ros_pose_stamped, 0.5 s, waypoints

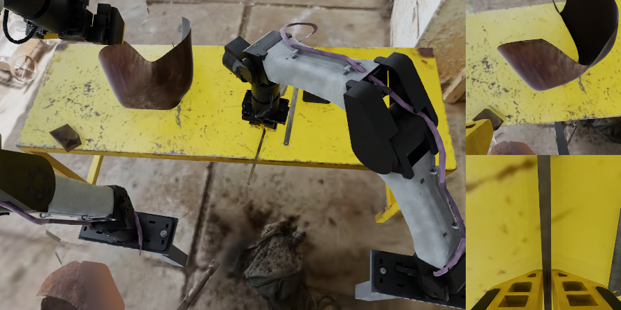R 287 44 18, 0 0 -100, -12 -99 0, 6. L 275 355 294, 44 1 -90, 0 -100 -1, 94. Camera -108 -14 699, 41 16 -90, 18 -98 -9
right_pose: {position: {x: 0.2869, y: 0.0438, z: 0.0181}, orientation: {x: -0.998, y: 0.062, z: 0.000, w: 0.002}}
right_gripper: {position: 0.0057}
left_pose: {position: {x: 0.2751, y: 0.3545, z: 0.2941}, orientation: {x: -0.974, y: 0.001, z: -0.225, w: 0.003}}
left_gripper: {position: 0.0944}

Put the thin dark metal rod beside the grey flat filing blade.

right_pose: {position: {x: 0.2822, y: 0.0421, z: 0.0060}, orientation: {x: -0.999, y: 0.053, z: 0.005, w: -0.007}}
right_gripper: {position: 0.0000}
left_pose: {position: {x: 0.2750, y: 0.3545, z: 0.2941}, orientation: {x: -0.974, y: 0.001, z: -0.225, w: 0.003}}
